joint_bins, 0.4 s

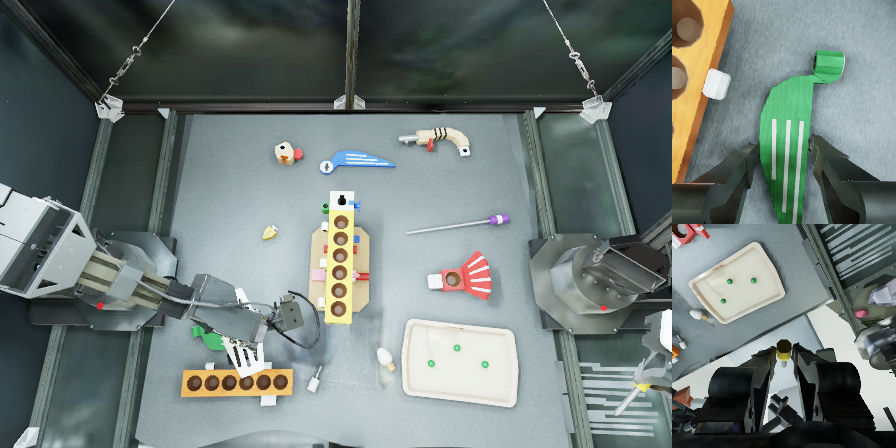R joints 54 -38 18 0 92 -2, -171 -351 315, -24 17 -96, -54 -84 -2, 13. L joints -20 11 36 -7 60 -36, -112 240 16, -2 30 -95, 94 33 9, 37. Camera -146 29 828, 32 1 -95, 1 -100 0

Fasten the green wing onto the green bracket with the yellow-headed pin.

128 128 128 128 128 128 0 128 118 124 129 142 126 0
